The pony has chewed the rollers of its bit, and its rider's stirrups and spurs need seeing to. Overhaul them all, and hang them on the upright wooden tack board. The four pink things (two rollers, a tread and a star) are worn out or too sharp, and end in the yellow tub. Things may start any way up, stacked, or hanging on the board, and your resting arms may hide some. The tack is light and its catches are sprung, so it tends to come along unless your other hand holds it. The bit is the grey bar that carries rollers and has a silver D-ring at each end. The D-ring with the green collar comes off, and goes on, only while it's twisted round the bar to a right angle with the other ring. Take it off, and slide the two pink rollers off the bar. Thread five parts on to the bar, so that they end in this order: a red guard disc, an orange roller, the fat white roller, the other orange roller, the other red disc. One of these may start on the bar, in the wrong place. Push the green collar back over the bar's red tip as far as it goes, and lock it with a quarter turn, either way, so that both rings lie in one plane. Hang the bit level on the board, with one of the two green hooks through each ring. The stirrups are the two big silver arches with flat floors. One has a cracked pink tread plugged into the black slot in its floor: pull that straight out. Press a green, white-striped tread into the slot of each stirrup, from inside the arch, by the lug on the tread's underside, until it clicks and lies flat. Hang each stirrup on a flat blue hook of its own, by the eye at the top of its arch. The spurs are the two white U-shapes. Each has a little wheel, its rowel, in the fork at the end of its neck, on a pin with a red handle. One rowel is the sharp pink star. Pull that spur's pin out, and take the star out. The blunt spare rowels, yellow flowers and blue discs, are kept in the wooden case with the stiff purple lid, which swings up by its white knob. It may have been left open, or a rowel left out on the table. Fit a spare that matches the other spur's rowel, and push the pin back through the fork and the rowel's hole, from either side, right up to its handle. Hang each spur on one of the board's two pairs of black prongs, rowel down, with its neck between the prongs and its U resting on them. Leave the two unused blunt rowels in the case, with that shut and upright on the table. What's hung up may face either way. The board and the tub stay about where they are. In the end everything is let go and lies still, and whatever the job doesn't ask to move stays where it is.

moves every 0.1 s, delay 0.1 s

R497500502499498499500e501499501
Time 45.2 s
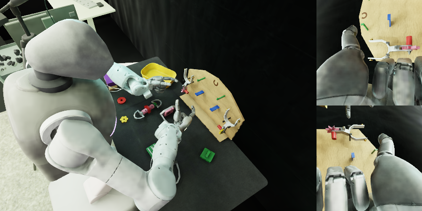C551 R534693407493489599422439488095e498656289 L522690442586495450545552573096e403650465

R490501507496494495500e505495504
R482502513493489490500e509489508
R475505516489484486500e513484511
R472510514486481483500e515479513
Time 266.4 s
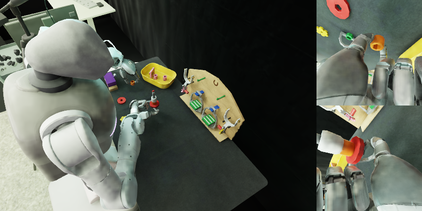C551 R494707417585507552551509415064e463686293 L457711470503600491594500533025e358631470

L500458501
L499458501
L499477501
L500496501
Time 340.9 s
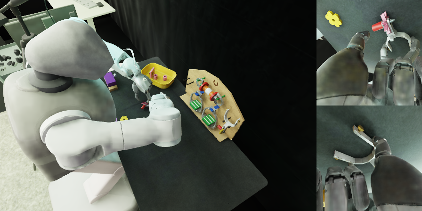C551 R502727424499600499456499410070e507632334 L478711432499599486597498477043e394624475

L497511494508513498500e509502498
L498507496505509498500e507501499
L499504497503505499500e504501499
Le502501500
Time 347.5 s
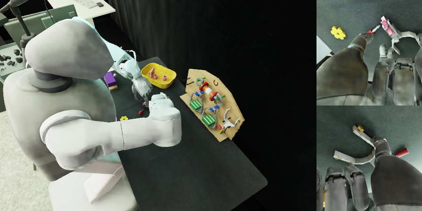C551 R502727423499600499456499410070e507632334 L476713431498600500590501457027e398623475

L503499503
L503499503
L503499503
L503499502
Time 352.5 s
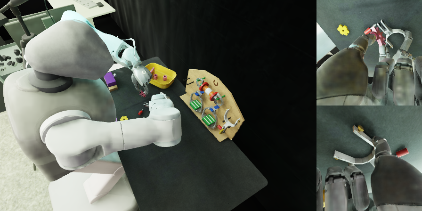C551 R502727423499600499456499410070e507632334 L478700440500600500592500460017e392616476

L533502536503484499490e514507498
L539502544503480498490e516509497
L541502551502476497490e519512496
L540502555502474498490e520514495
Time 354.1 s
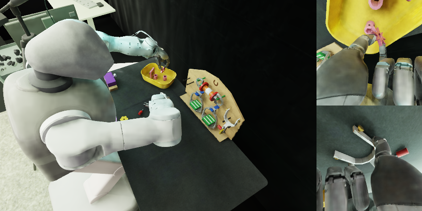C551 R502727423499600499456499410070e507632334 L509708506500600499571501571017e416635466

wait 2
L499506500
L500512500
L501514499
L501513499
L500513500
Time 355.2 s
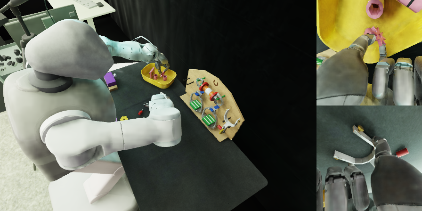C551 R502727423499600499456499410070e507632334 L509717505500600499571501570018e419640463

hold
hold
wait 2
L500485500
L500470500
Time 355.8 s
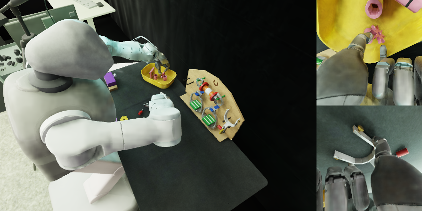C551 R502727423499600499456499410070e507632334 L509716505500600499571501570031e417639464

L491461490
L482458477
L478457477
L478457477
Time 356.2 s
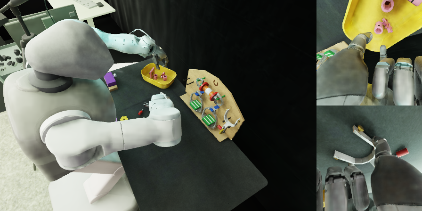C551 R502727423499600499456499410070e507632334 L504700498500600499571501570031e405631472

L479457475501499500518
L480457475501500500518
L480458475500500500508
L479458475
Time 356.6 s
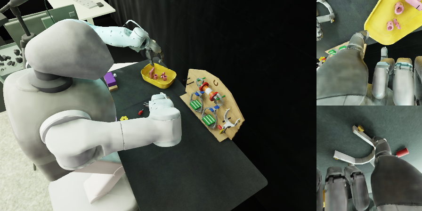C551 R502727423499600499456499410070e507632334 L495681486500600499571501570047e392624475

L488476487
L498495499
hold
hold
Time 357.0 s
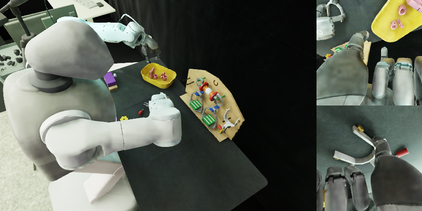C551 R502727423499600499456499410070e507632334 L492672481500600499571501570047e386622476

hold
L499506497499501500500e498502500
L496521489497504499500e494507500
L492539479494508497500e489513499
L486554468491511496500e484518498
L478562457490514495500e480521496
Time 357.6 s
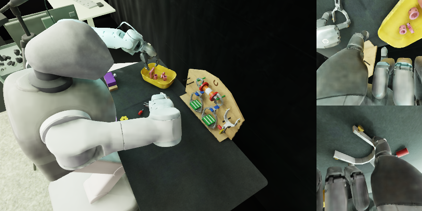C551 R502727423499600499456499410070e507632334 L489685474503600492577503563047e383626476

L467564446488517495500e476520495
L457559438486519494500e474517494
L450550434486520493500e473514493
L445539433487520494500e474510492
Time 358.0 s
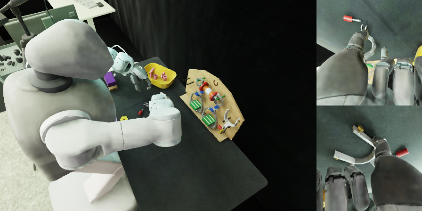C551 R502727423499600499456499410070e507632334 L474711449507596472592505539047e373633473

L444527437487518494500e477506493
L449517446488516495500e481503494
L459509459491512496500e486501495
L475503476495507497500e491500497
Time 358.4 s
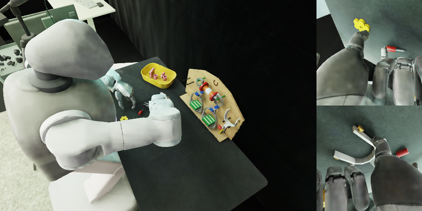C551 R502727423499600499456499410070e507632334 L451721423505588453599501513047e364636471

L491501492498503499500e497500499
hold
hold
hold
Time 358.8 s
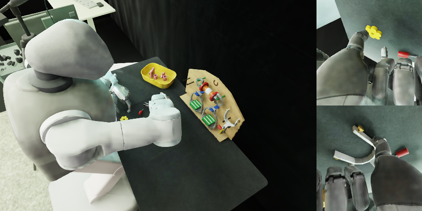C551 R502727423499600499456499410070e507632334 L447722420504587450600500508047e362636470

hold
L500501499
L500502498500499500500
L499503497
L499503497500498500500
L500502498
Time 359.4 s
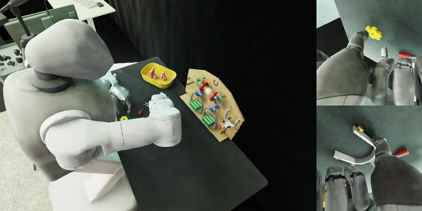C551 R502727423499600499456499410070e507632334 L447723419505587450600500510047e362637470

L500502498
L499503498
L499503498501499500500
L500503498
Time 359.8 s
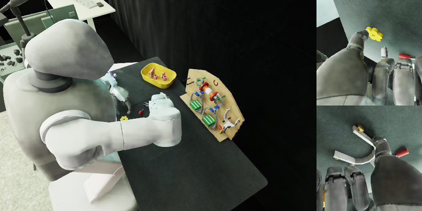C551 R502727423499600499456499410070e507632334 L446724418505586450599500511047e362637470

L500503498500499500500
L499503498
L499503498500498500500
L500503498
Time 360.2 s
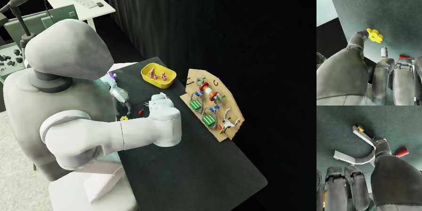C551 R502727423499600499456499410070e507632334 L446725417506587451599500513047e363638470

L500502498
L499502498
L499503498
L500503498500499500500
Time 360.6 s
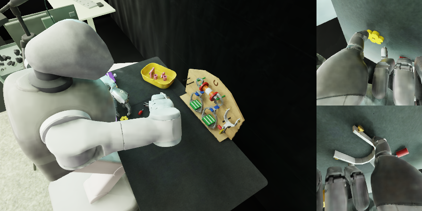C551 R502727423499600499456499410070e507632334 L446726416507587451599500514047e363639469

L500503498
L500503498
L500503499
L500503499
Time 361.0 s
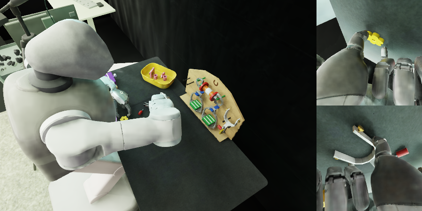C551 R502727423499600499456499410070e507632334 L446727415507587450599500515047e363640469

L500503498
L500503498
L500503499
L501503499
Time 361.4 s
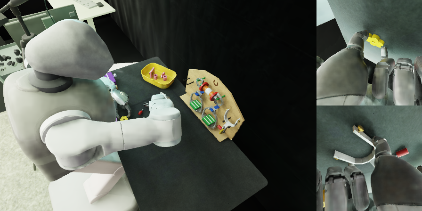C551 R502727423499600499456499410070e507632334 L446729414507587450599500515047e364641469

L500502499
L500502500
L500502500
L500502500
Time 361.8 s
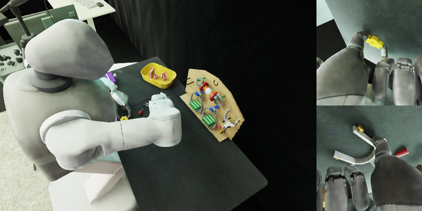C551 R502727423499600499456499410070e507632334 L446729414507587451599500515047e364641469

L500500500
hold
hold
hold
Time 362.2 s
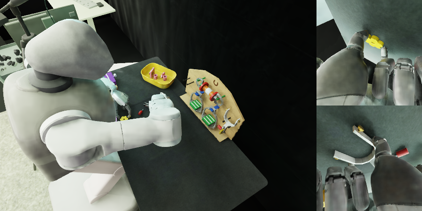C551 R502727423499600499456499410070e507632334 L446729414508587450599500515048e364642469

L500501500500500500460
L500501500500500500460
L500501501500500500473
L500501501500500500473
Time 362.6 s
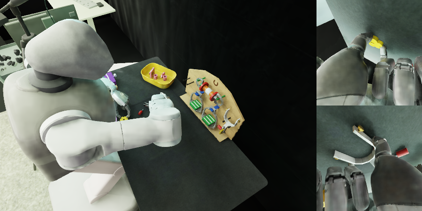C551 R502727423499600499456499410070e507632334 L446729414507586450599500514030e364641469

L500501501500500500473
L500486501
L500471501
L501481502
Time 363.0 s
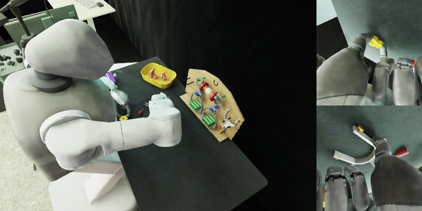C551 R502727423499600499456499410070e507632334 L446725414507586450599500514030e363640469

L500496502
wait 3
Le500500500
L500499498498498501490e500500500
L500497495496497502490e499501500
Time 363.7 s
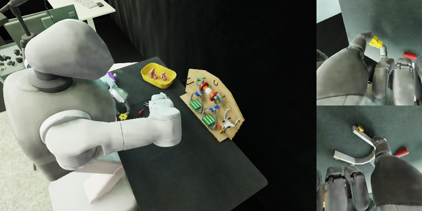C551 R502727423499600499456499410070e507632334 L446722414507586450599500515030e362637470

L500496494494496502490e499501499
L499496493491495503490e499501499
L500494491489495504490e499501499
L501492490488494504490e499502499
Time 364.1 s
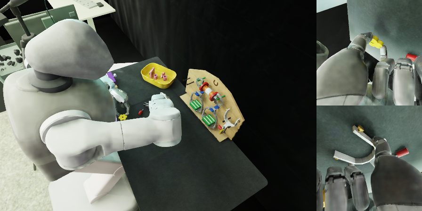C551 R502727423499600499456499410070e507632334 L446720411507580440598507521030e361637469

L500491489487492505490e498502499
L501489489486491506490e498502499
L502488490484491506490e498502499
L503488490483490506490e498503498
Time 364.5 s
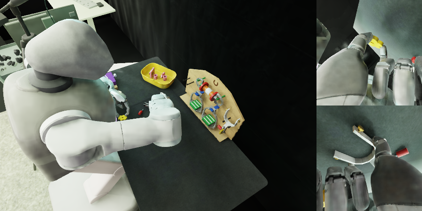C551 R502727423499600499456499410070e507632334 L447716406509566426593521530030e360638469

L504487491482489507490e498503498
L505486493481488507490e498503498
L506487495480487507490e497503498
L507487496480487507490e497503498
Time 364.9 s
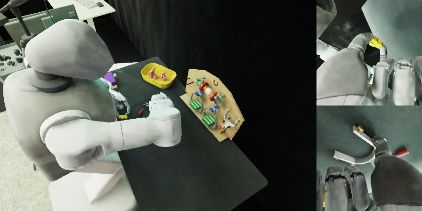C551 R502727423499600499456499410070e507632334 L448710403518544412583541537030e359639468

L507487499480486508490e497502498
L507488502480485508490e497502498
L508490504480485508490e497502498
L508492506480485509490e497503498
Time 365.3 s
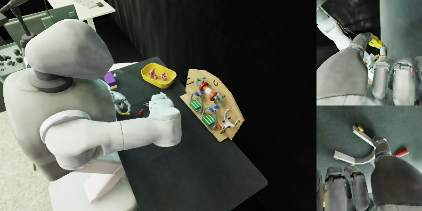C551 R502727423499600499456499410070e507632334 L452704403535518408568563538030e358640467

L507493508480485509490e496503497
L507496509481484509490e496502497
L506498510481484509490e497502498
L504500512482484509490e497502498
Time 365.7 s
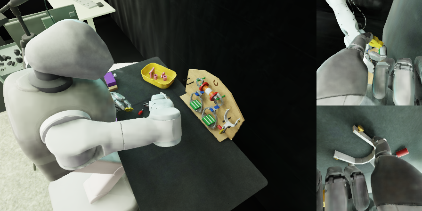C551 R502727423499600499456499410070e507632334 L455702406553500415551580531030e356641466

L503503513483485509490e496502498
L502505513483485509490e497502498
L501506513484485509490e497502498
L499508512485486509490e497502498
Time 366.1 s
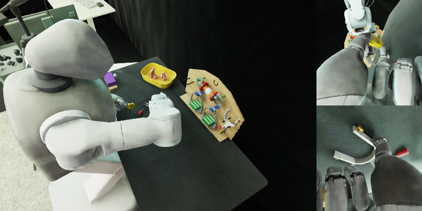C551 R502727423499600499456499410070e507632334 L456703412575486435531594516030e355642465

L498510511486487509490e497502498
L497510510488488508490e497501498
L496510509489488508490e497501498
L495510508489489508490e497501498
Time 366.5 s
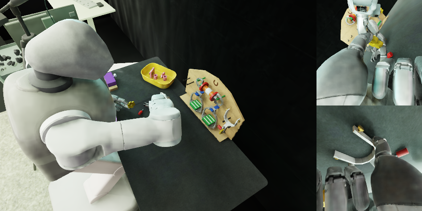C551 R502727423499600499456499410070e507632334 L455707417588486455516599500030e354642464

L495510507491491507490e498500499
L495509506492493506490e498500499
L496507504493494505490e498500499
L496506503495495504490e499501499
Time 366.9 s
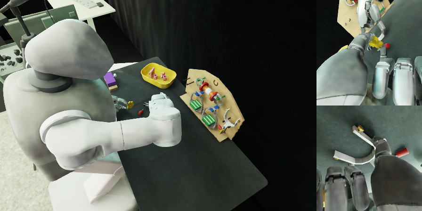C551 R502727423499600499456499410070e507632334 L454711420594490467507599489030e353643464

L497504502497496503490e499501499
L498503501498498502490e500501500
Le500500500
hold
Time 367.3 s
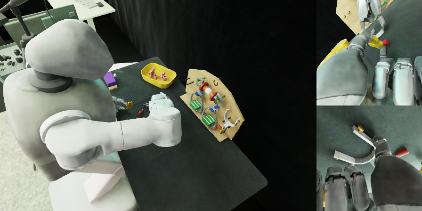C551 R502727423499600499456499410070e507632334 L452713421596492473503599483030e352643463

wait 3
L501499500499499499490e500501499
L505497500497497499490e501503499
L509495501493495498490e502506498
L512493501489493497490e502508497
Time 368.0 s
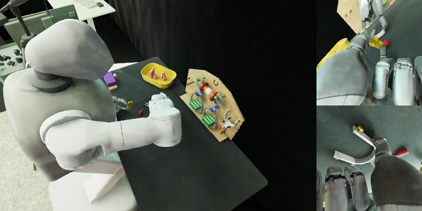C551 R502727423499600499456499410070e507632334 L454712421597490477505598479030e352644463

L514492502486491497490e503510496
L517489504484489496490e503512496
L519488505482487495490e504514495
L520488507479485494490e505516494
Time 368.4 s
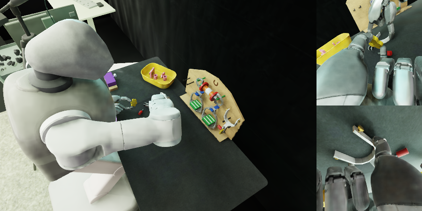C551 R502727423499600499456499410070e507632334 L461708423598482496515590459030e354648461

L520488510477483494490e506517493
L519489512476482495490e506517492
L518491513475481495490e506518491
L516494514475480495490e507518490
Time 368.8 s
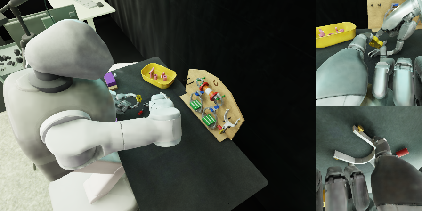C551 R502727423499600499456499410070e507632334 L469703428593478529536569437030e356655458

L514496515474480496490e507517490
L511499514474480497490e507516490
L508503512474480498490e507516489
L507505510474481499490e507516489
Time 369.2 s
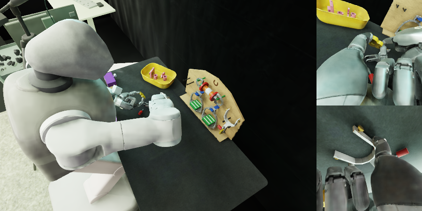C551 R502727423499600499456499410070e507632334 L475702434577493563560538430030e359663454

L504507508475482500490e507514489
L502509505477483501490e507513489
L501511501478484501490e507513489
L500510498480486501490e507511490
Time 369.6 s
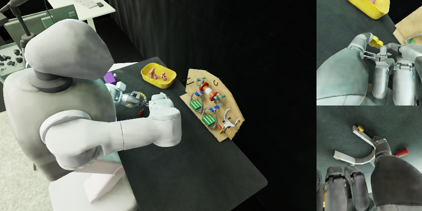C551 R502727423499600499456499410070e507632334 L476706437557521579579514440030e362669449

L500509497483488502490e506509492
L499508496485490502490e505508493
L499506495487493502490e503506494
L499505496491495502490e503504495
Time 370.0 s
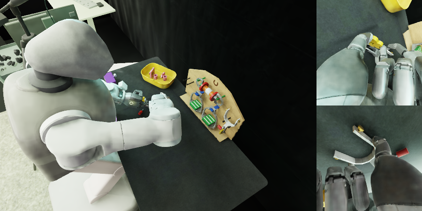C551 R502727423499600499456499410070e507632334 L476710436542543580588502452030e365672446

L500503497495497501490e502503497
Le501501499
hold
hold
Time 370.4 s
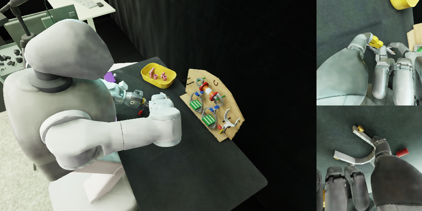C551 R502727423499600499456499410070e507632334 L475711435538549578590501456030e365674444

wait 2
L500501501
L501503501501499500490
L502503501
L502502500e507496508
L501502500e508495511
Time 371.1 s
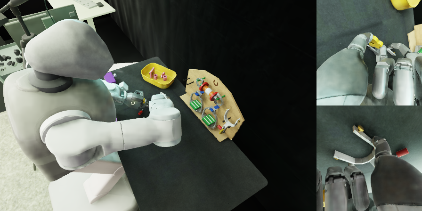C551 R502727423499600499456499410070e507632334 L476712435538549579590501457030e366674444

L501502501
L502503500500500501490
L502503500
L501503499
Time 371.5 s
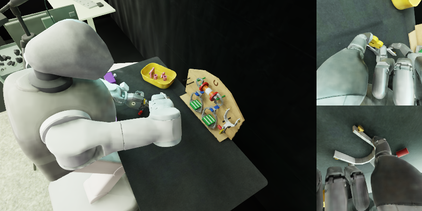C551 R502727423499600499456499410070e507632334 L476713436537549579590501457030e368673447

L501503499e505497506
L501503499e506496507
L501502500
L501503500
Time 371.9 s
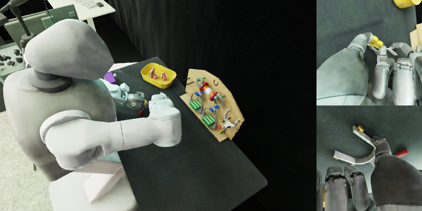C551 R502727423499600499456499410070e507632334 L477714435537549579590502456030e369672448

L501503500
L501503499
L502503498
L502503498
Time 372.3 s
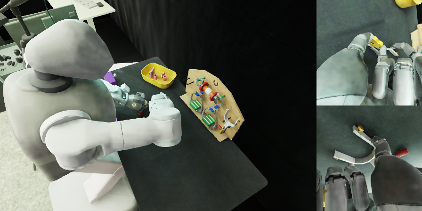C551 R502727423499600499456499410070e507632334 L477716435537549579590502457030e370672448

L502503499
L501502500
L501502499
L501503499
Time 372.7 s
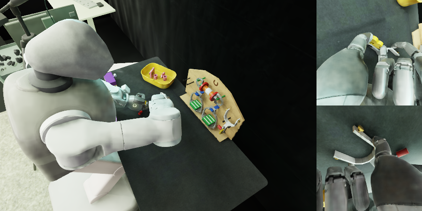C551 R502727423499600499456499410070e507632334 L478717435537549579590502457030e370673447

L502503499e504499503
L501502499e504499503
L501502500
L501503500
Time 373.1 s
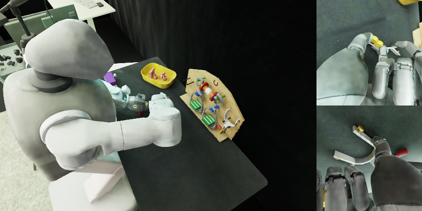C551 R502727423499600499456499410070e507632334 L478718435537549579590502456030e371673448

L501503499
L501503499
hold
hold
